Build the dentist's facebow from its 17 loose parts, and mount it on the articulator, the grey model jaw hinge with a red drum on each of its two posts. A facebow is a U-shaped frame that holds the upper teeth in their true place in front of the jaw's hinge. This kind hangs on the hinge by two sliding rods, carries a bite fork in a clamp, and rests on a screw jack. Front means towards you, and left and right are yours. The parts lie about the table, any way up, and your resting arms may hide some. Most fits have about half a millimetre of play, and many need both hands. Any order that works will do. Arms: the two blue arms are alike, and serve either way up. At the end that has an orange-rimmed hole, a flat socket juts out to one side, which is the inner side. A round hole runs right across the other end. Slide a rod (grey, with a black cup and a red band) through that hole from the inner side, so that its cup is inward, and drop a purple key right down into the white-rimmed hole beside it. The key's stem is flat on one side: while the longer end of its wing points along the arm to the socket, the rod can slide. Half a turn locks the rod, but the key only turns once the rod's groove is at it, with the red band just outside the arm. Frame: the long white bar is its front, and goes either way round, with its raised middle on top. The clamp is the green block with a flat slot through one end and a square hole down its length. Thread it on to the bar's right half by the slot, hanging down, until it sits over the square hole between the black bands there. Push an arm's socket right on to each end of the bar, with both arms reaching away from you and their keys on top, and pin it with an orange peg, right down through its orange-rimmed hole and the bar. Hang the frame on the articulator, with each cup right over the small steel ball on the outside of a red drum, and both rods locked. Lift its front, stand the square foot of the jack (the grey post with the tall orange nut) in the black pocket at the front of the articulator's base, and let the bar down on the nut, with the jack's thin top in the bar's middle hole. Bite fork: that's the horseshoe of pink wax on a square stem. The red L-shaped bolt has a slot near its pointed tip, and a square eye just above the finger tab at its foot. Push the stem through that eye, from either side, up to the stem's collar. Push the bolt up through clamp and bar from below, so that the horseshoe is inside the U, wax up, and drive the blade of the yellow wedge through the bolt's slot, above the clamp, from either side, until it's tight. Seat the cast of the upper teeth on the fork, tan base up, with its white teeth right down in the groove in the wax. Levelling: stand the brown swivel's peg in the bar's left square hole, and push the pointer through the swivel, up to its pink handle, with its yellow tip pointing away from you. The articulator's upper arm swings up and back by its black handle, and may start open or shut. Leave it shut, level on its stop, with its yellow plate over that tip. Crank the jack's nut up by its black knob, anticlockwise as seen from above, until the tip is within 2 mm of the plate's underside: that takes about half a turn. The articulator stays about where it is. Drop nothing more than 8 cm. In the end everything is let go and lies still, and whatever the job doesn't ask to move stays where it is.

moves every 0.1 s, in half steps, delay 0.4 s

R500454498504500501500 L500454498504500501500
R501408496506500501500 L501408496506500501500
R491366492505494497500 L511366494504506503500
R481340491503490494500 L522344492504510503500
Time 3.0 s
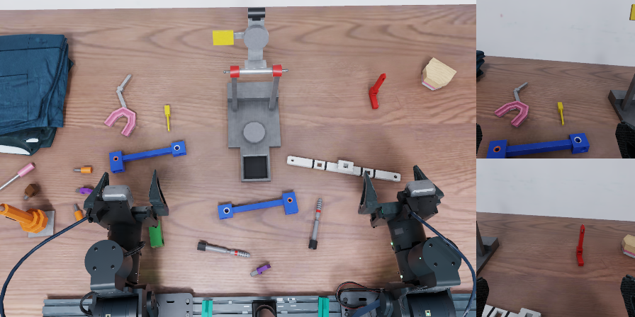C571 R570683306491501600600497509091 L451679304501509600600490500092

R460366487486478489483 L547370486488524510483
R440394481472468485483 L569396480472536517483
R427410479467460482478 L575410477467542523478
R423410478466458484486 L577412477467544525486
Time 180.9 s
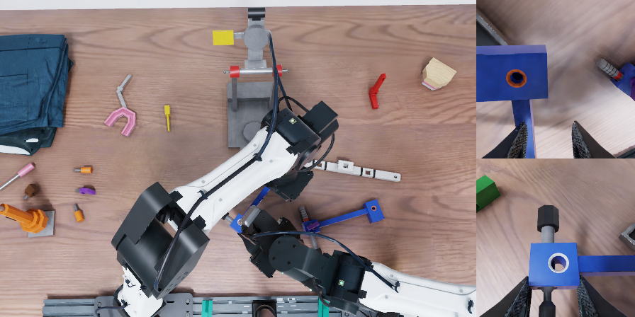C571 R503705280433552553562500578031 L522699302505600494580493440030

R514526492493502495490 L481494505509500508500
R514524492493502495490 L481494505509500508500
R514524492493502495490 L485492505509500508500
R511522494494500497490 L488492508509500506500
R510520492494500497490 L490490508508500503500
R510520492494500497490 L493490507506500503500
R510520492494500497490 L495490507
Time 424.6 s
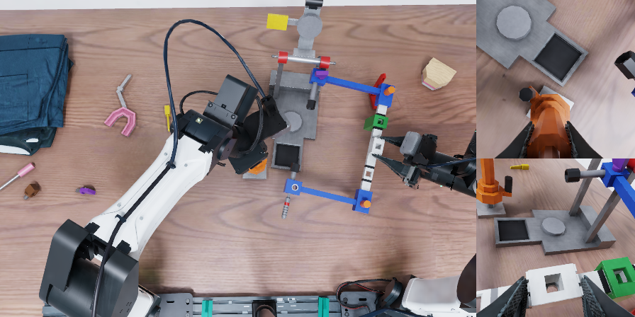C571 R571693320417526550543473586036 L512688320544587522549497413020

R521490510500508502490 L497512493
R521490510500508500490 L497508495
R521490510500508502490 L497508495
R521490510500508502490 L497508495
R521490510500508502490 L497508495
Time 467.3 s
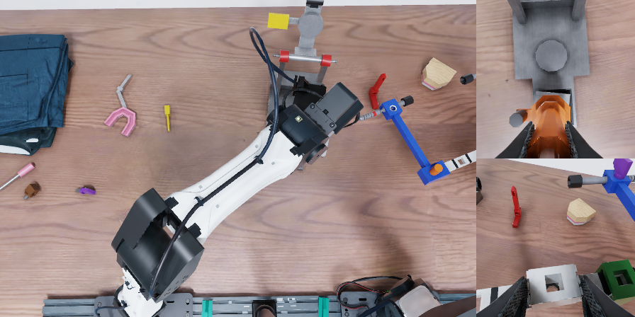C571 R616675312485542589598492520036 L531685329509587549599498485020

L503492507500498498490
L505494507
L508494503
L510494502
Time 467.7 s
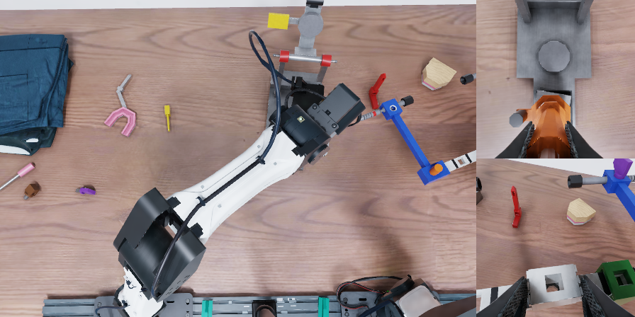C571 R616675312485542589598492520036 L531685329508587549599497488020

L510494502
L509494504
L509494504
L510494502
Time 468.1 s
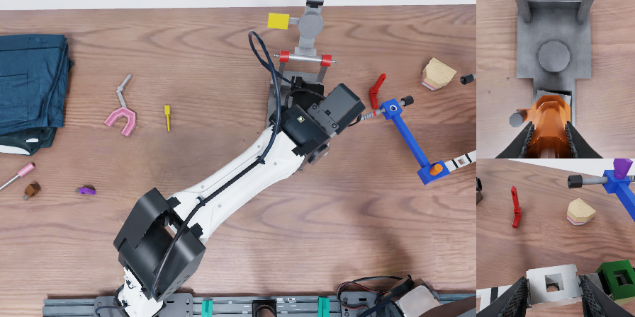C571 R616675312485542589598492520036 L531685329508587549599497489020

L508496501
L508496501
L508496501
L508496501
L508496501
L508496501
L508498501
L508502501
L506504501
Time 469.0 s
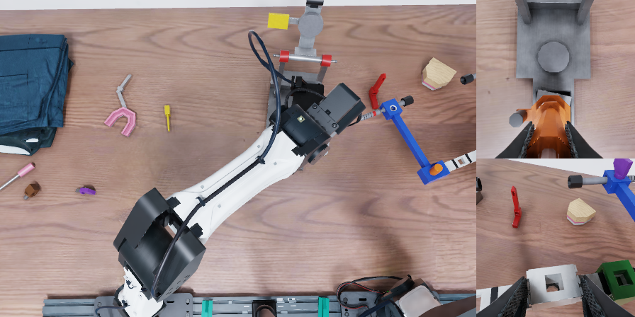C571 R616675312485542589598492520036 L531684329508587549599497489020

L506506501
L506504501
L509524497499488508490
L513544494496472511490
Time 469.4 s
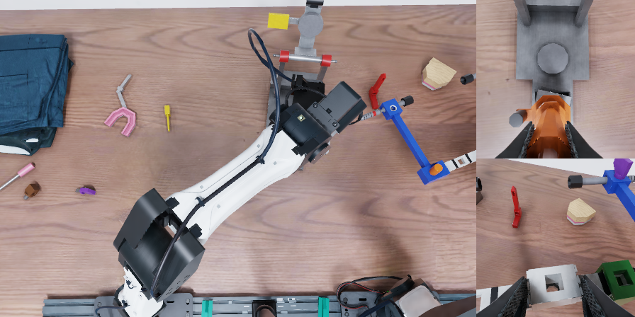C571 R616675312485542589598492520036 L531683330509587549599496489020

L512546500498464512490
L510548500499462508490
L506532501501472506490
L504534501501482506490
L504534499499492506490
L504534499499496508490
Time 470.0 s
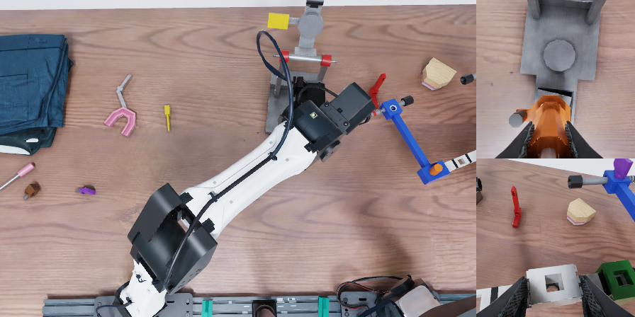C571 R616675312485542589598492520036 L532685330499587549600499503020

L500514502499498504490
L495496503500498498490
L497496504
hold
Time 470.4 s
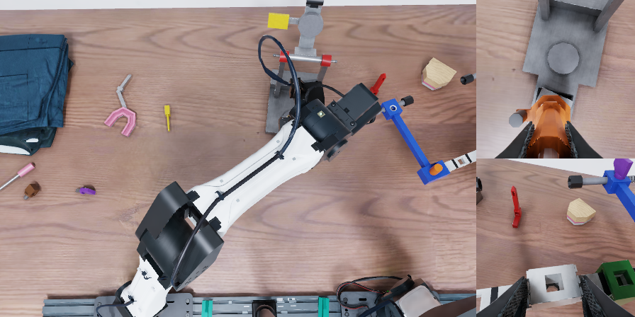C571 R616675312485542589598492520036 L531685330497587549599497511020

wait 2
L507518497499488504490
L509538494498476510490
L508542499500468510490
L508548501500466510490
L506538501503476509490
L506534501503486507490
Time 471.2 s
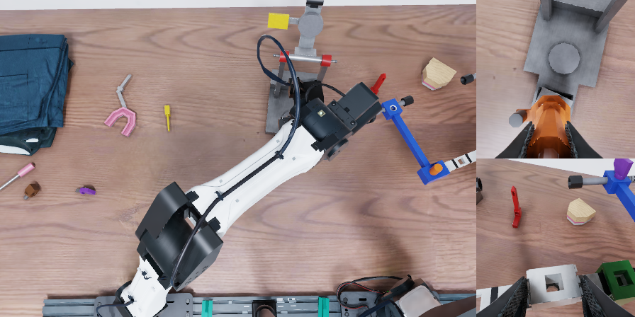C571 R616675312485542589598492520036 L531683330495587548599497516020

L504536501501494508490
L504536499498498510490
L500516502499498506490
L495494505502498498490
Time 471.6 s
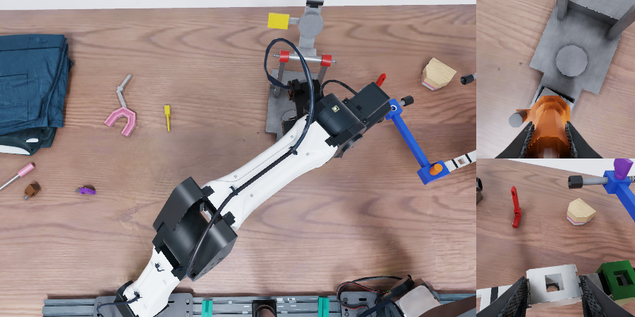C571 R616675312485542589598492520036 L531684330488587548596497529020

L497494506
L498498502
hold
hold
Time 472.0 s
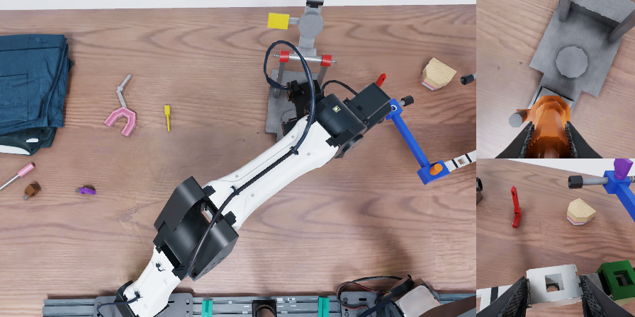C571 R616675312485542589598492520036 L531685330488587548595496531020

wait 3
L498524500497496504490
L498550500492494509490
L492560497490494510490
L491572494490496512490
L491552494492496509490
L491530494495498503490
L493522495
L493524495495498503490
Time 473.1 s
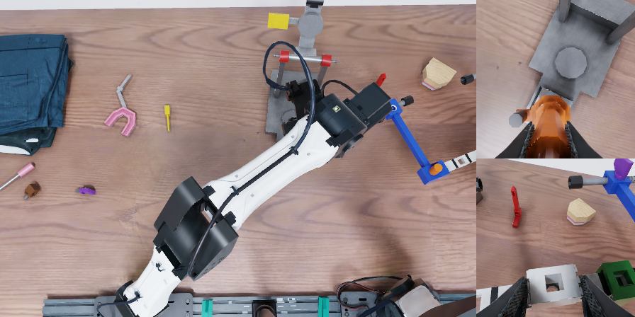C571 R616675312485542589598492520036 L531685330488587548595495532020

L496514497497498504490
L500504500498498502490
L502504500
L502506502
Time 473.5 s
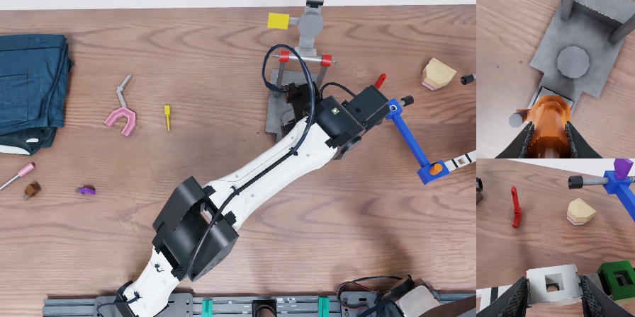C571 R616675312485542589598492520036 L531686330488587548594495533020

L502508502
L502508500
L502508502
L502508502
L502508502
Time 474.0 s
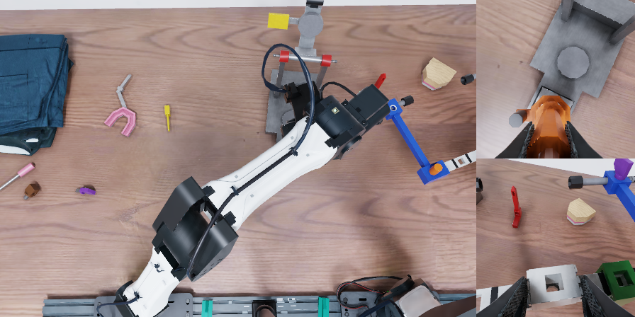C571 R616675312485542589598492520036 L531686330488587548594495533020

L502508502
L502508502
L502512502
L500514500
L500516500
L500516500
L490546498494498513490
L481574494490498523490
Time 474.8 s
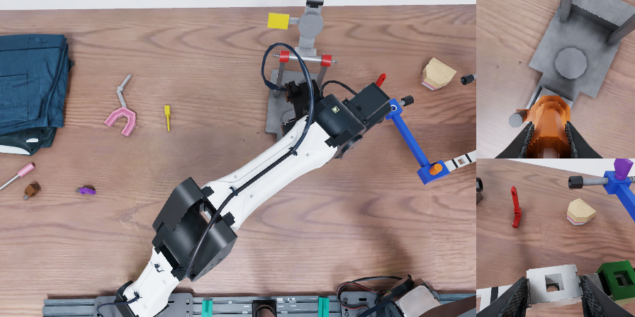C571 R616675312485542589598492520036 L531684330488587548594494533020

L481552494495498515490
L483524495501498508490
L482518497501498506490
L482520499501498508490
L489532504498500512490
L496544511496502513490
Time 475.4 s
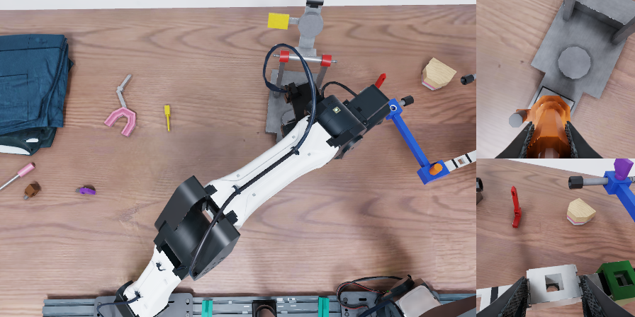C571 R616675312485542589598492520036 L531686330487587548594495534020

L504544503496504513490
L509544494495506515490
L502532490498506512490
L492520490501504508490
L490520490501504508490
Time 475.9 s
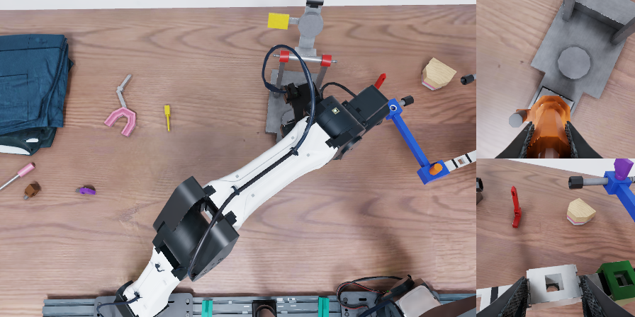C571 R616675312485542589598492520036 L531686330487587548594496533020

L492522490499504508490
L490514498497500504490
L491506504498496500490
L491506503
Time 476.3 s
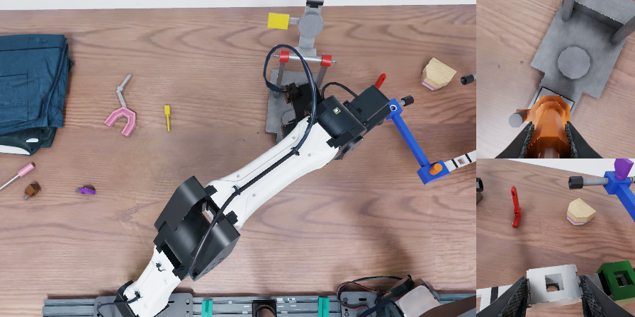C571 R616675312485542589598492520036 L531686330487586549594496533020

L496506499
L496506499
L496506499
L496506499
L496506499
L496506499
L496506499
L496506499
L496506499
L496506499
L496506499
L496506499
L500526500495500505490
L502546502492500511490
L499566496488500512490
L496584489483500515490
L494584489483500515490
L494582489483500515490
L498540500494500509490
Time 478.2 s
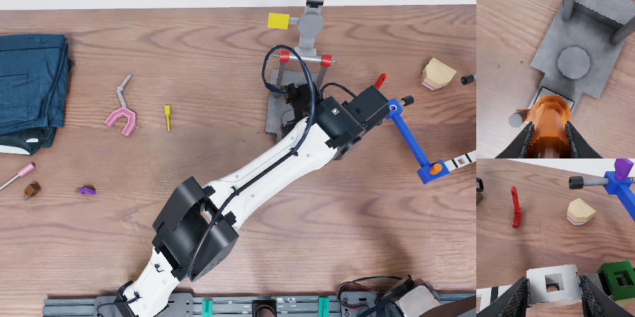C571 R616675312485542589598492520036 L531686330487587548594495533020

L502498511506498501490
L501500508
L501502508
L501504504502498502490
L502506500498500502490
L502506500
L502506500
L504506501
L502506500
L502506500
L502506500
L504506501
L504506501
L504506501
L504506501
L504506501
L504506503
L504506501
L504524501495504507490
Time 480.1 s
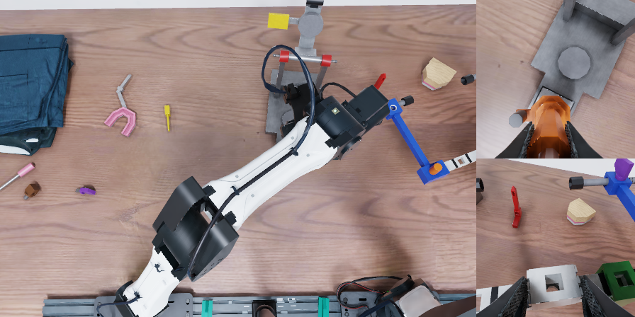C571 R616675312485542589598492520036 L531686330487587548594495534020

L504542501492506513490
L511542498496506513490
L514542490499504516490
L509548496495502515490
L499554506492500513490
L499564504483504513490
L505576497479508515490
L510574492483506517490
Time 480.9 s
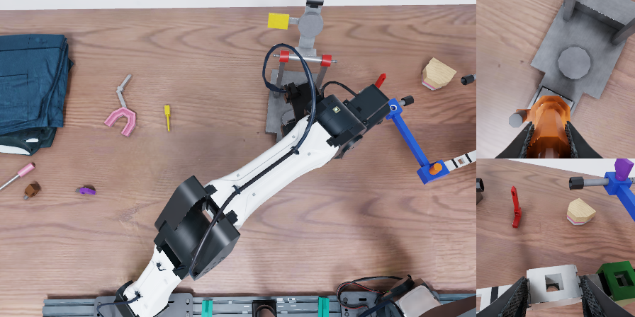C571 R616675312485542589598492520036 L531686330486587548594496535020

L515572486487506518490
L497548491496504509490
L480524496504500501490
L480526496
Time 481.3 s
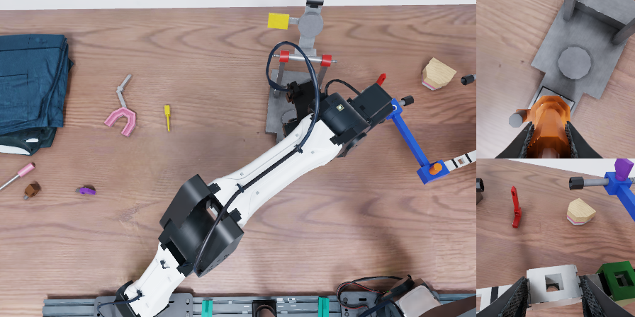C571 R616675312485542590598492520036 L531686331485587547594498535020

L486524498501502506490
L496518499499502506490
L502510500498502502490
L502510500
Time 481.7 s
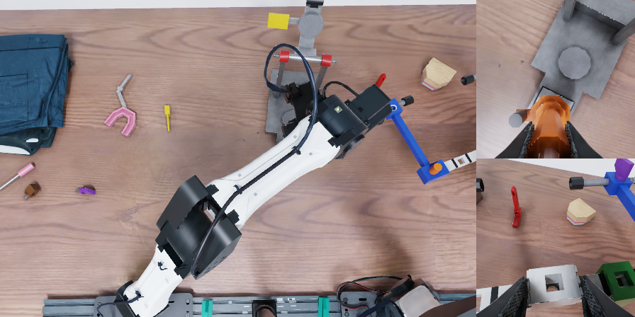C571 R616675312485542590598492520036 L531686330487587548594495535020

L502510500
L502510500
L502510500
L502510500
L502510500
L502510500
L502510500
L502510500
L502510500
L502510500
L502510500
L502510500
L502508500
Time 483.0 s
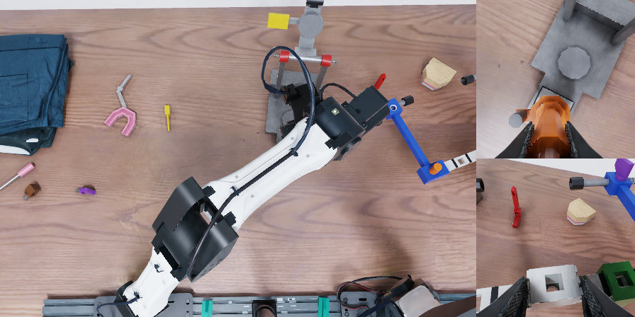C571 R616675312485542590598492520036 L531686330487587548594495534020

L500508500
L500508500
L500508500
L500508500
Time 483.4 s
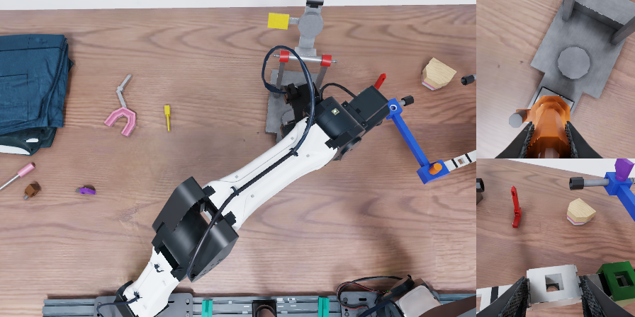C571 R616675312485542590598492520036 L531686330487587548594495533020

L500504500
L500498500500500500490
L500498500500500500514
L500498500500500500512
L498496500500500500508
L498482500
L498474500507500497500
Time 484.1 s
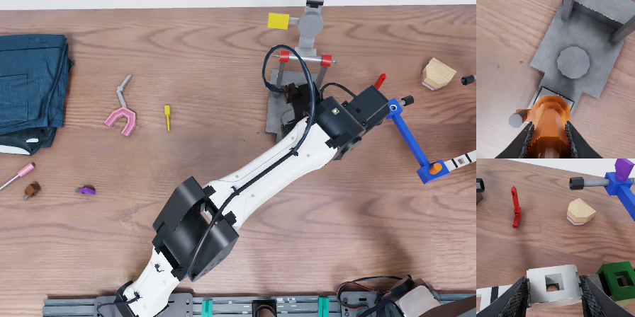C571 R616675312485542590598492520036 L531686330488587548594495533023

L496474499506500499500
L494474499506500499500
L494474497506500499500
L494474497
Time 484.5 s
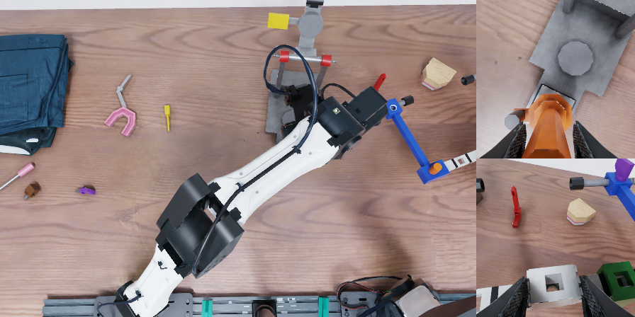C571 R616675312485542590598492520036 L531689330487588546594496533032

L494474497
L492474497
L494474497
L494474497
L494474497
L494474497
L494474497
L494474497
L494476497
L494476497
L494476497
L494476497
L494476497
L494478497
L494478497
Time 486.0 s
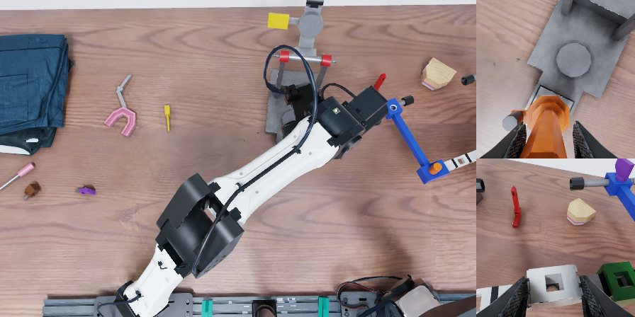C571 R616675312485542590598492520036 L531689331487588547594496533032

L496480497
L498486498
L498490498
L498490498
L498490498
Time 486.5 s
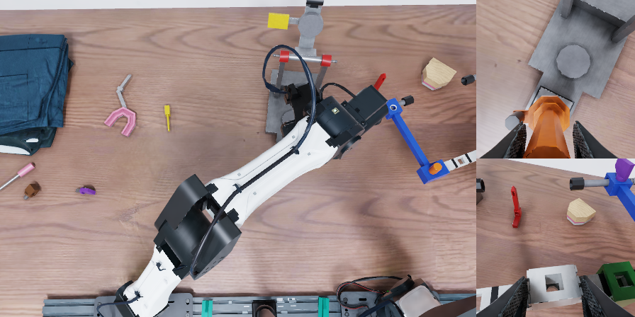C571 R616675312485542590598492520036 L531688331488587548594495533032

L498490498
L498490498
L498490498
L498490498
L498494500
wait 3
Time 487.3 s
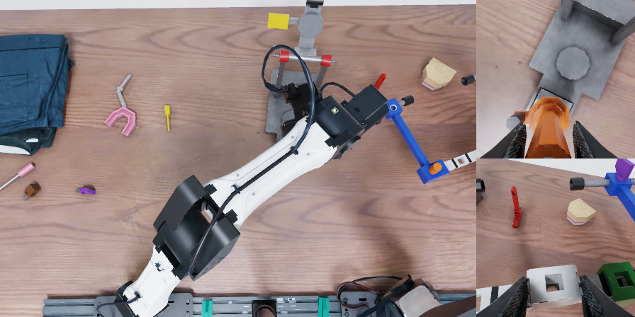C571 R616675312485542590598492520036 L531686331488587548594494533032

L508502487495502505500
L519502475492504511500
L526480480495504505500
L535472486
L513456506494508491500
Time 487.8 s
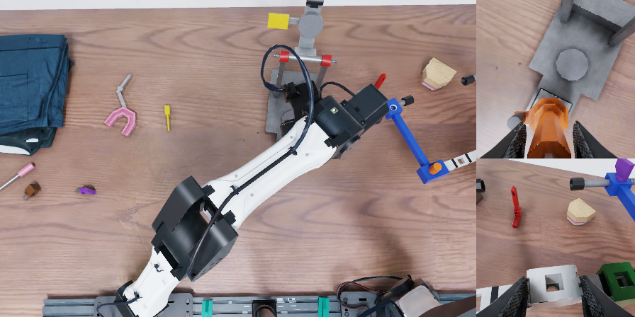C571 R616675312485542590598492520036 L530686330486587548594496534032

L497438526491514480500
L491468539479536470500
L481492551471552460500
L481514551476570451500
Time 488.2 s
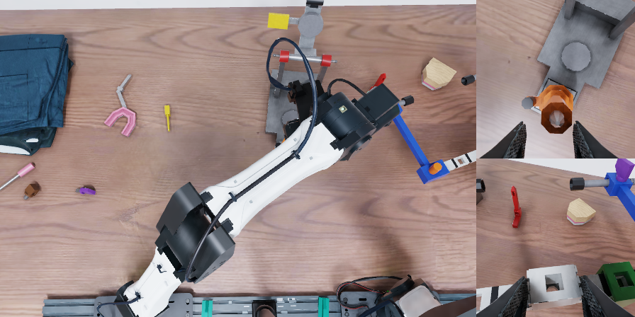C571 R616675312485542590598492520035 L531677327487587547595497531032

L490534543481586448500
L499548530493596450505
L506548525505600448505
L508566522515598448505
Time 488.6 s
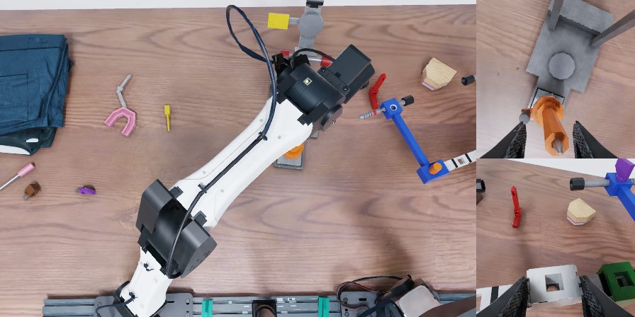C571 R616675312485542590598492520035 L526672337511590542596480519032

L511582520523596449500
L509576516535592451500
L507570516543588453500
L503580515549582456500
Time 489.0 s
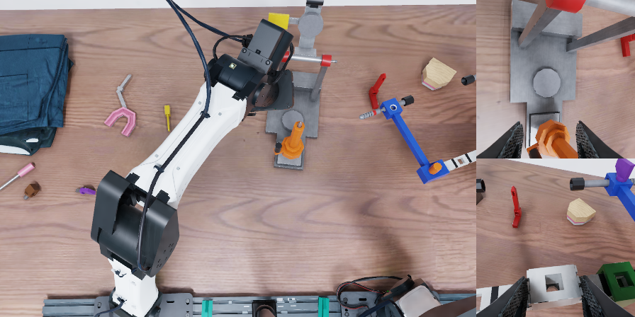C571 R616675312485542590598492520035 L521681348547581534588457482037

L500588512554578459500
L497592508558572462500
L495592505563570465500
L495586507565562469500
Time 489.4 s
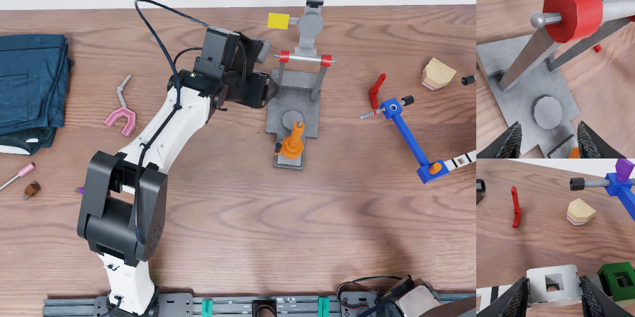C571 R616675312485542590598492520035 L518689356575558531563451439038

L496578513564556471500
L497568506551546477500
L498560502540538481500
L499540492525528486500
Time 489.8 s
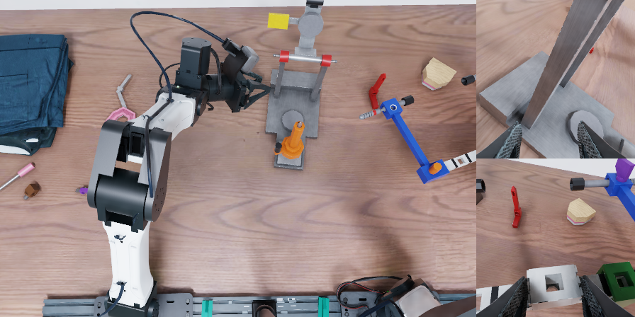C571 R616675312485542590598492520035 L515701362591535524534472410038

L500526490514520490500
L499490492510516492500
L500462500510512492500
L500464502507510493500
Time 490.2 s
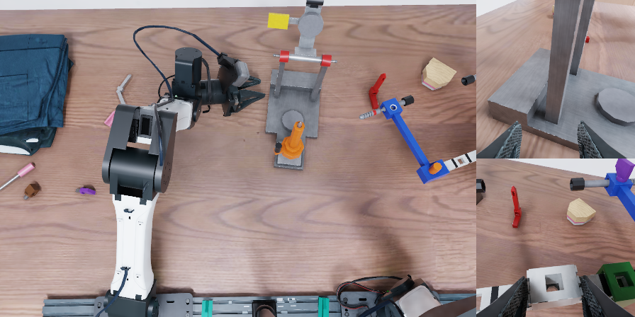C571 R616675312485542590598492520035 L514710365596522516518492402038

L498468502507510493500
L498468502509508494500
L498468502509508494500
L498468502509508494500
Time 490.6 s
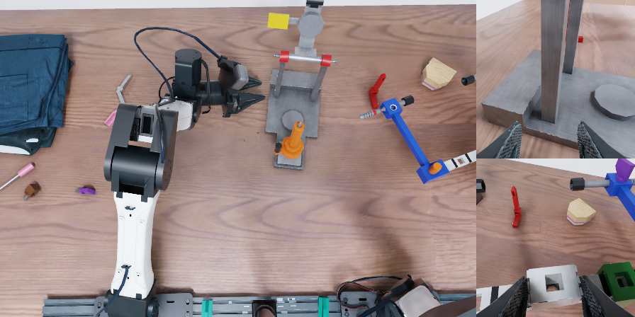C571 R616675312485542590598492520035 L515710364597521514516493401038

L498470502509508494500
L498470502509508494500
L498470502509508494500
L498472502509508494500
L498470502509508494500
L498472502507508493500
L499474504507506495500
L499476504507506495500
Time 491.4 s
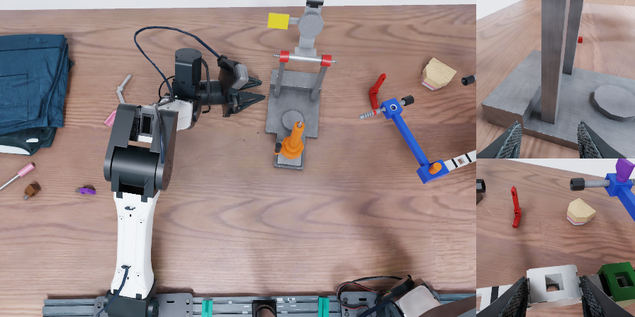C571 R616675312485542590598492520035 L515709364597521513515493401038

L499476504507506495500
L500478502507506495500
L498478502507506495500
L498480502507506495500
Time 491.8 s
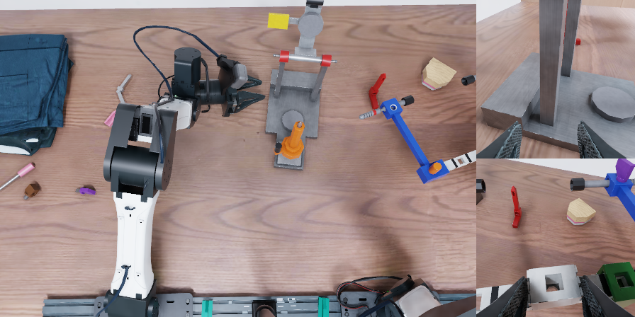C571 R616675312485542590598492520035 L515709364597520513514493401038

L498480502507506495500
L500480502507506495500
L500480502507506495500
L499480504507504495500
L498480502507504495500
L498482502505504497500
L498484500503506496500
L498486500503506496500
L498484502503504496500
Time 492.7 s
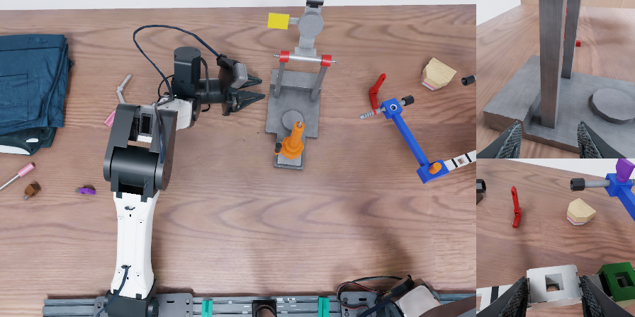C571 R616675312485542590598492520035 L515708364597519513514496401038

L498484502505504497500
L498484502503504496500
L498484502503504496500
L498484502505504497500
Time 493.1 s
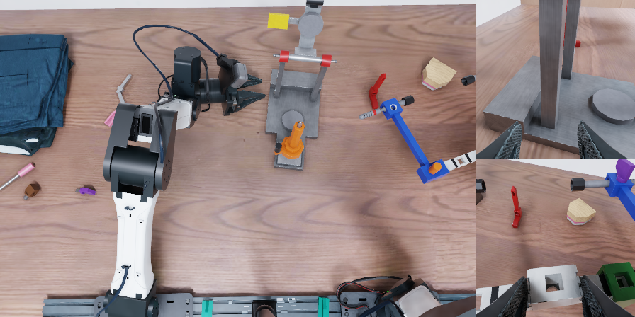C571 R616675312485542590598492520035 L515708364597519513514495401038

L498484502503504496500
L498484502503504496500
L498482498503508494500
L499480494503510494500
L499480494503510494500
L498482498505508495500
L497482504507504497500
L497484508506500499500
L497484508506500499500
L497486508507502497500
L497486508507502497500
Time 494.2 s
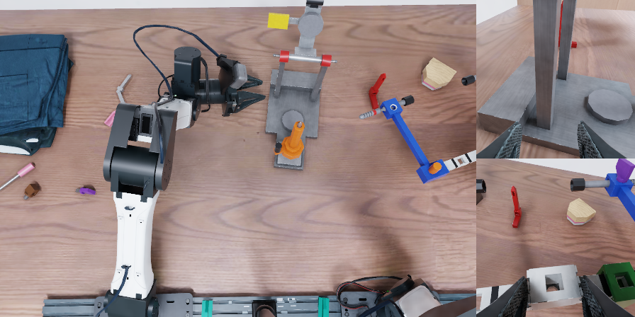C571 R616675312485542590598492520035 L515708363598519511512494401038

L497488508
L497488506
L497490506
L497490506
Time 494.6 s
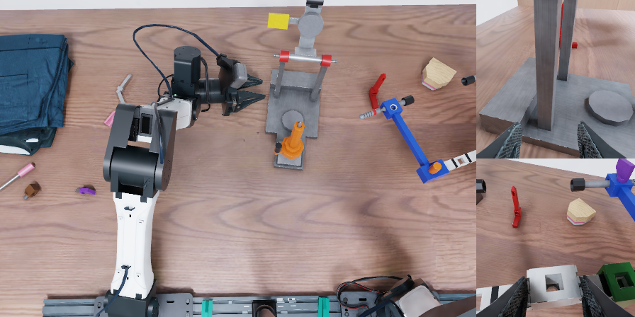C571 R616675312485542590598492520035 L515707363598519511512494401038

L497490506
L497490506
L497490506
L497490506
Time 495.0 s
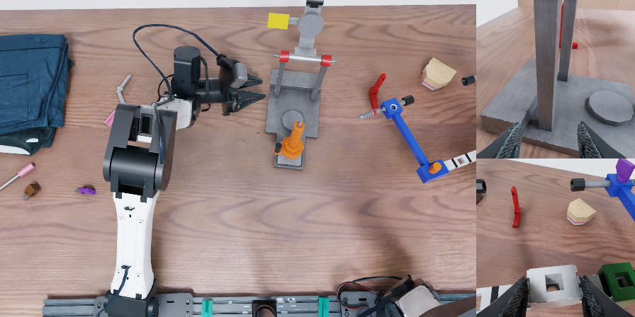C571 R616675312485542590598492520035 L515707363598518511513495401038

L500494502
hold
hold
hold
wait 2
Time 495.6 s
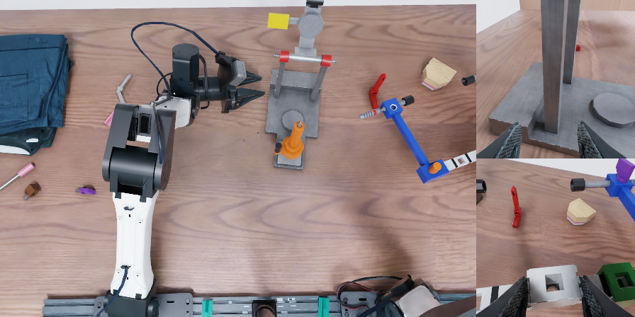C571 R616675312485542590598492520035 L514706365598518512513497401038

hold
L500504498
L500504498
L500504500
L524534492493502503500
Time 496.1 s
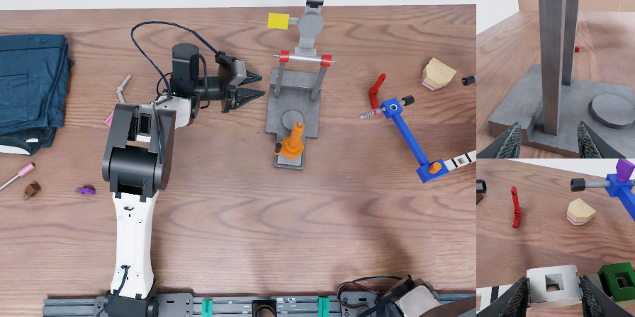C571 R616675312485542590598492520035 L514705364598517511512497401038

L547562486487504506500
L557562490489502506500
L565562491488500508500
L552554495491498506500
L538544501493496505500
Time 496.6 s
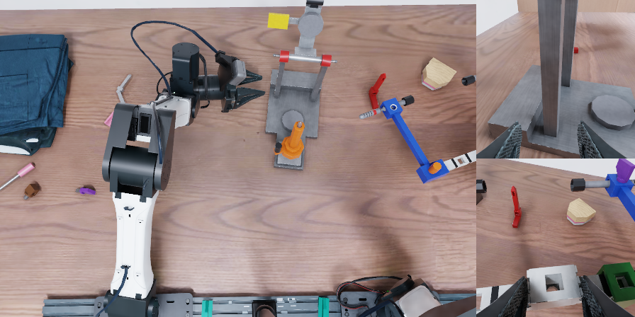C571 R616675312485542590598492520035 L515705365598517511511498401038

L526546503491494504500
L522550500487496506500
L521550498487496506500
L517548495489498506500
